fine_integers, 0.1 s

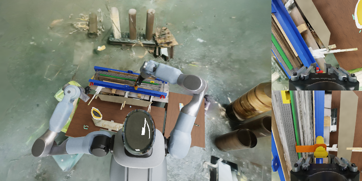R 536 38 703, 6 38 -92, -98 18 1, 35. L 437 414 743, 49 -5 -87, -66 63 -41, 21. Camera -101 0 1794, 46 3 -88, 4 -100 -2
53630,3808,70301,-17990,21686,3709,3529,43737,41419,74270,-11388,24159,-3629,2097

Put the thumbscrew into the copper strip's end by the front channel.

53476,3701,70311,-16026,22972,3357,0,43736,41433,74258,-11381,24161,-3629,1998
